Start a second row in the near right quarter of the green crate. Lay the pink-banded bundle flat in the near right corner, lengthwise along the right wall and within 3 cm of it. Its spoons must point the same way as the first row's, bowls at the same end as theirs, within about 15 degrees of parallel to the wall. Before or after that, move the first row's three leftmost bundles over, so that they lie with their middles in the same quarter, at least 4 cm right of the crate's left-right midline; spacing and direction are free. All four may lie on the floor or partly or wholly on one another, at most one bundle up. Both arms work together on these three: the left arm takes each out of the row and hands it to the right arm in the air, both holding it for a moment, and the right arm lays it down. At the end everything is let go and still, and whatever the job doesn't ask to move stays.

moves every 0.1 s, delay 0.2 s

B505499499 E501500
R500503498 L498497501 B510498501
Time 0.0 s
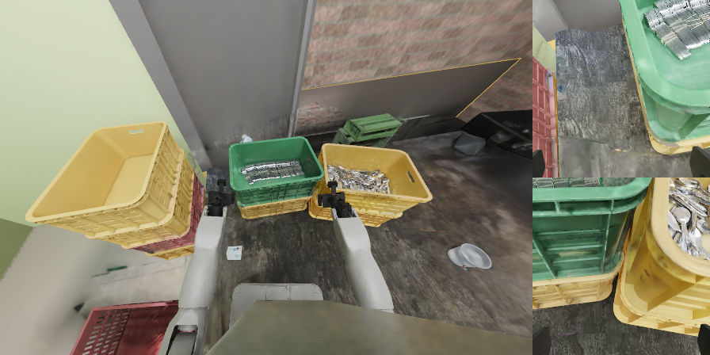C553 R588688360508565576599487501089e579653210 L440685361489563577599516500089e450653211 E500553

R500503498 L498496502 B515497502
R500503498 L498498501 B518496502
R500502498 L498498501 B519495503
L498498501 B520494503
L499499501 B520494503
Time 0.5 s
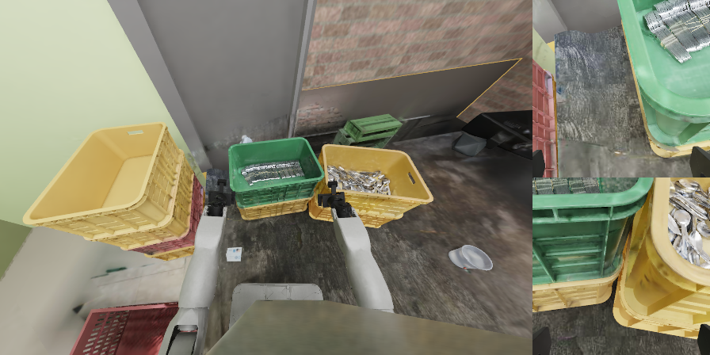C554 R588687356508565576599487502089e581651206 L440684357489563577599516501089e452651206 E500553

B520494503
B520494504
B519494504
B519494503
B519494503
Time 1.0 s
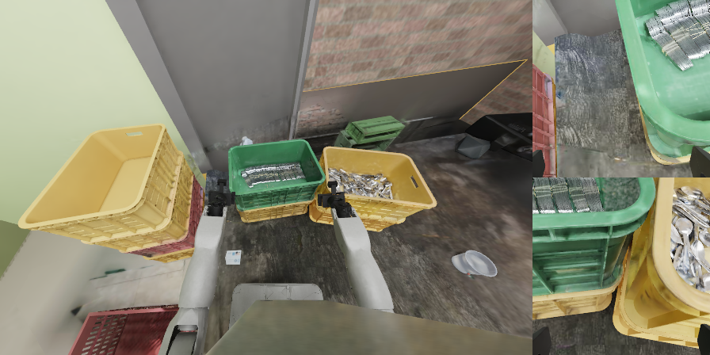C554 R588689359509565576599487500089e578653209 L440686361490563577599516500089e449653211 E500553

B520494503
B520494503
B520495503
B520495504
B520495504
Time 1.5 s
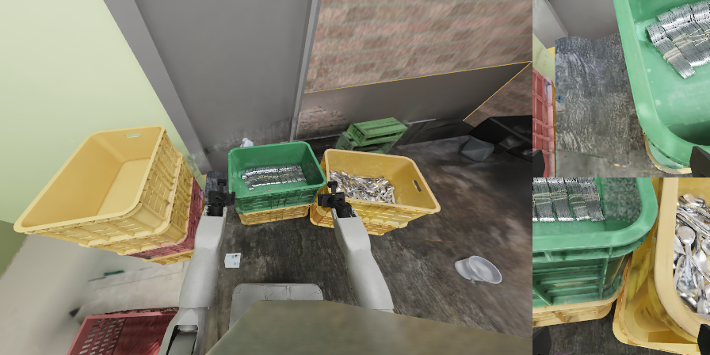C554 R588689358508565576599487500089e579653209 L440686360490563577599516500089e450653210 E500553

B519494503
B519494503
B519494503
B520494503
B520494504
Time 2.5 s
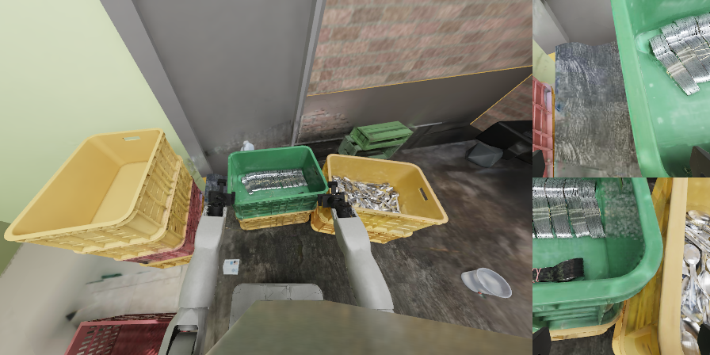C553 R589688360508565576599487502089e582653211 L441685361489563577599516501089e453653210 E500553

B519494504
B519494503
B519495503
B520495503
B520495503
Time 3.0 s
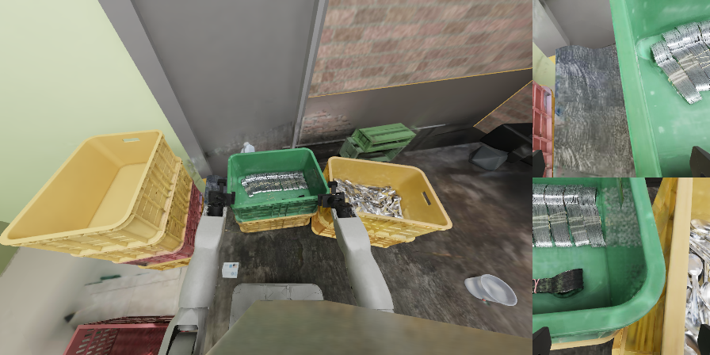C553 R590686361508565576599487501089e582651211 L442683361489563577599516501089e453651211 E500553

B520494504
B520494504
B520494503
B520494503
B519494503
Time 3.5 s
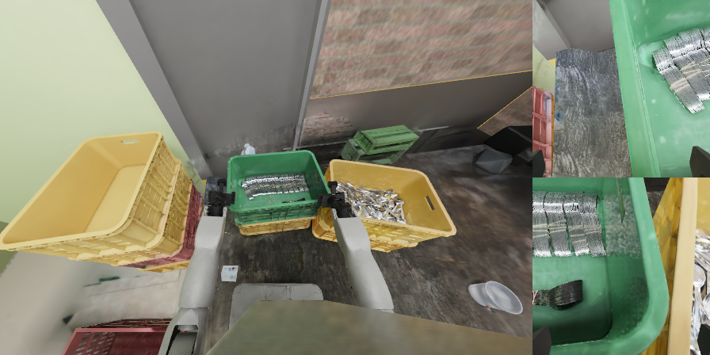C553 R588687361508565576599487501089e580652211 L440685363490563577599516500089e451652212 E500553

B519494503
B519494504
B519494504
B520494503
B520494503
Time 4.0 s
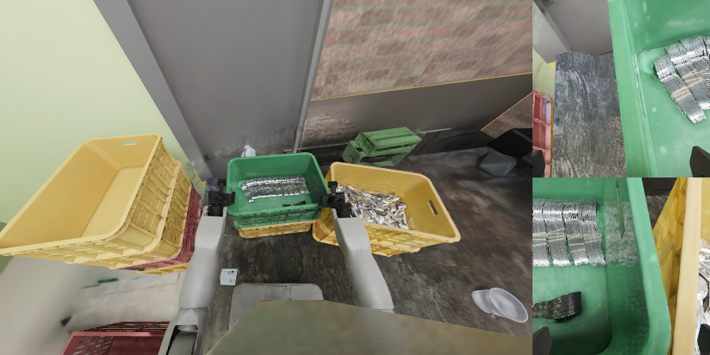C554 R587691358508565576599487501089e579656208 L439688358489563577599516501089e450656208 E500553

B520494503
B520494503
B520494504
B519494504
B519494503
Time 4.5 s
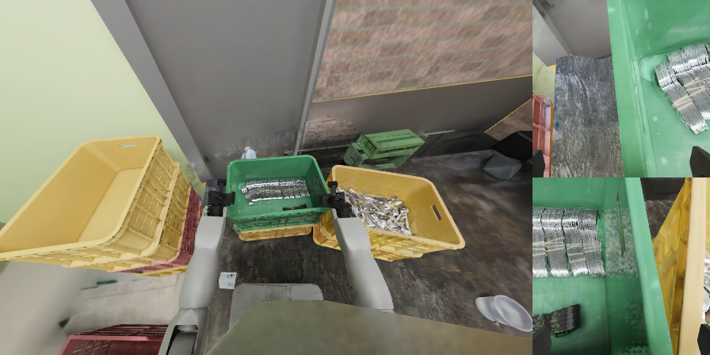C555 R586691358508565576599487500089e577656208 L438688360490563577599516500089e448656210 E500553

B519495503
B519495503
B520495503
B520494503
B520494503
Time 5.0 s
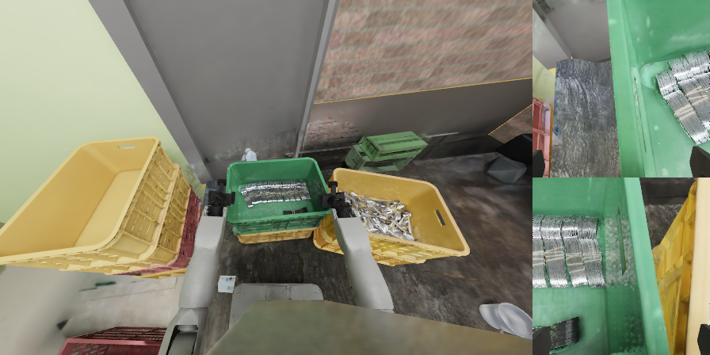C553 R586689357508565576599487501089e578653207 L438686359490563577599516500089e448653208 E500553

B520494504
B520494504
B519494504
B519494503
B519494503
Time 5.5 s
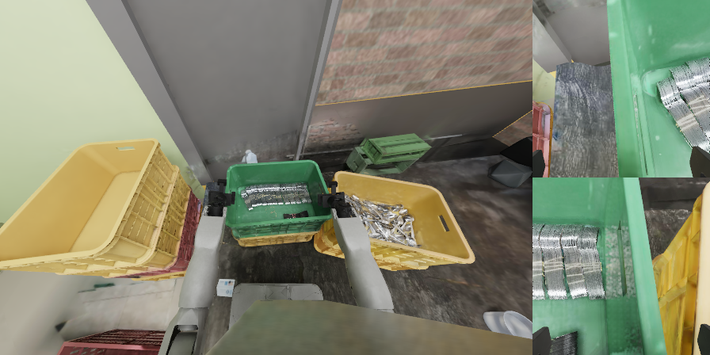C553 R591687360508565576599487501089e583652210 L443684360489563577599516501089e454652210 E500553

B519494503
B520494503
B520494503
B520494503
B520494504
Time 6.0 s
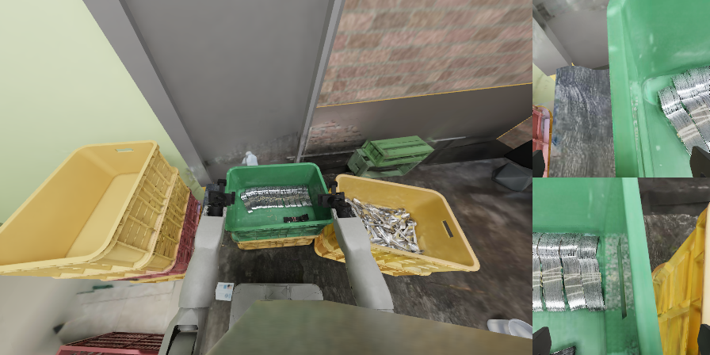C554 R586689358508565576599487501089e578654208 L438686359489563577599516501089e449654209 E500553

B519494504
B519494503
B519494503
B519494503
B520494503
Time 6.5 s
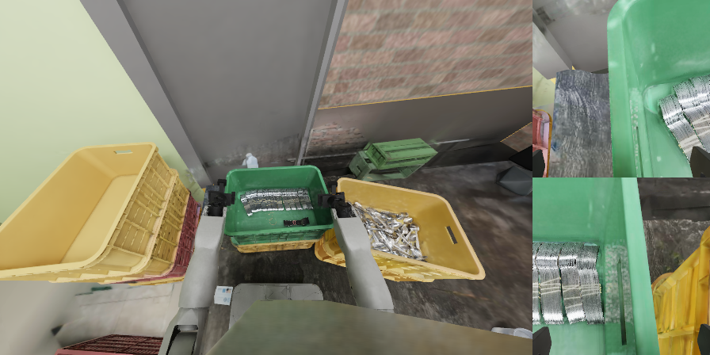C553 R587688360509565576599487500089e578653210 L439685362490563577599516500089e449653211 E500553

B520494504
B520494504
B520494503
B519494503
B519494503
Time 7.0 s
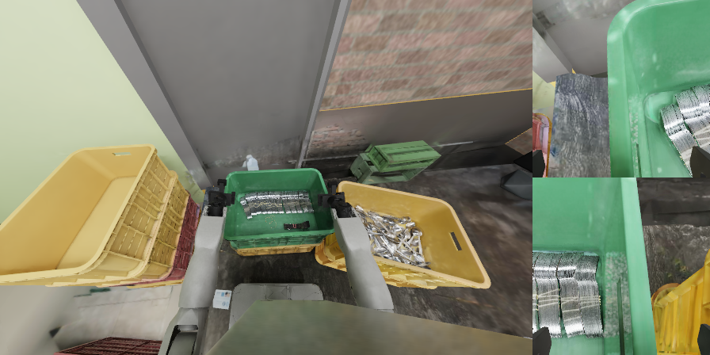C553 R586687361508565576599487501089e579651211 L438684361489563577599516501089e450651211 E500553

B519494503
B519495503
B520495504
B520494503
B520494503
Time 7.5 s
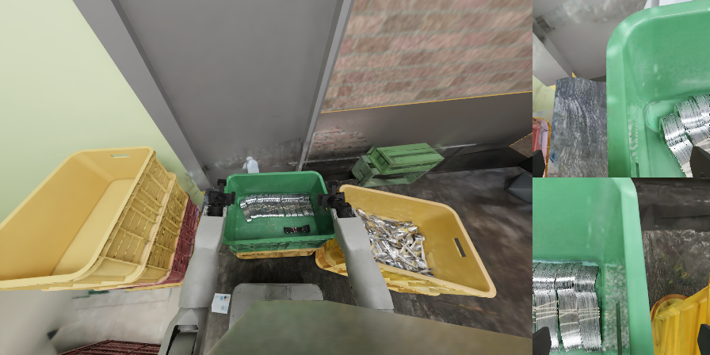C554 R586689361508565576599487501089e579654211 L438686361489563577599516501089e450653211 E500553

B520494503
B519494504
B519494504
B519494504
B519494503
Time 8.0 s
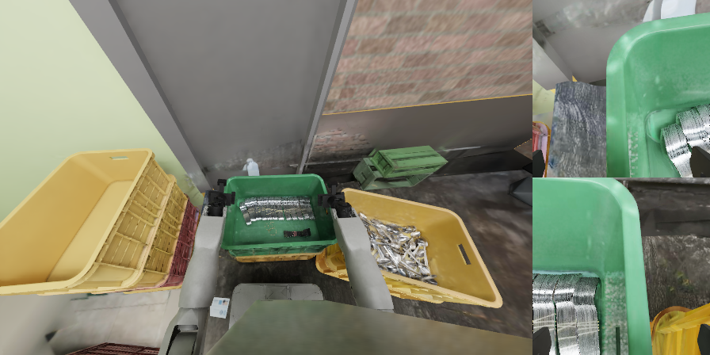C553 R585690364508565576599487501089e577655214 L437687366489563577599516500089e448655215 E500553

B520494503
B520494503
B520494503
B519494503
B519494503
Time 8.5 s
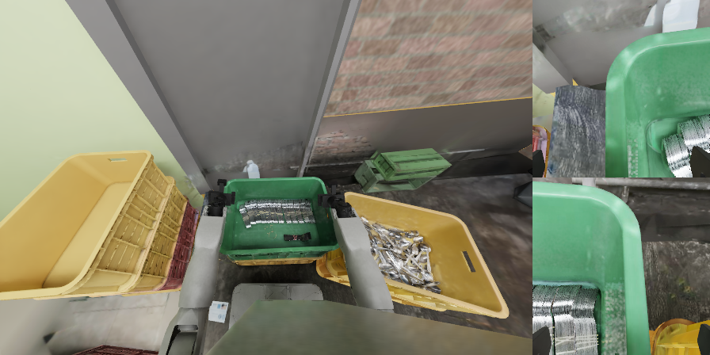C553 R585687361508565576599487501089e577652211 L437684362489563577599516501089e448652212 E500553

B519494503
B519494504
B520494504
B520494503
B520494503
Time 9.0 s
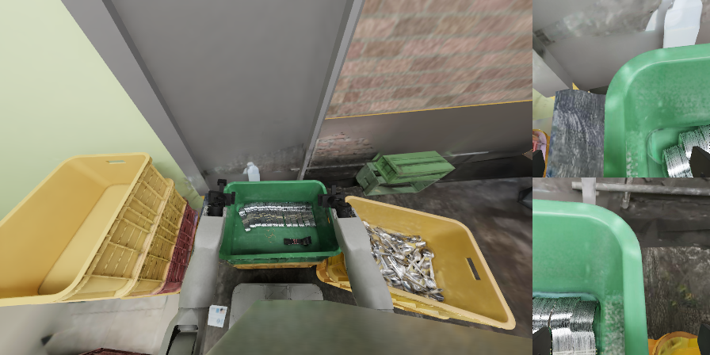C553 R587688359508565576599487501089e579653209 L439685360490563577599516500089e450652210 E500553

B519494503
B519494503
B519494504
B515495503
B510496502
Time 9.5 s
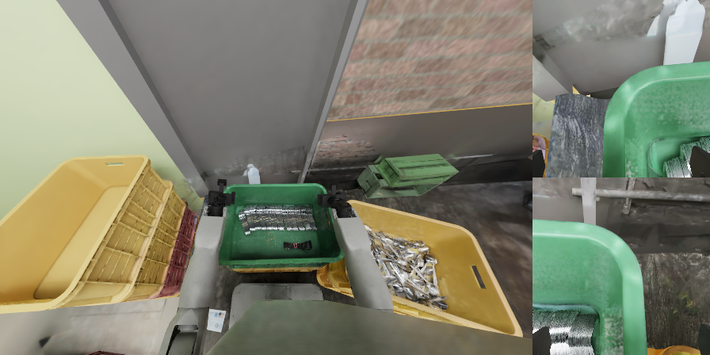C553 R590687362508565576599487501089e582652211 L442684362489563577599516501089e453652212 E500553

B505498501
hold
hold
hold
R500493500e500493500 L500493500e500493500
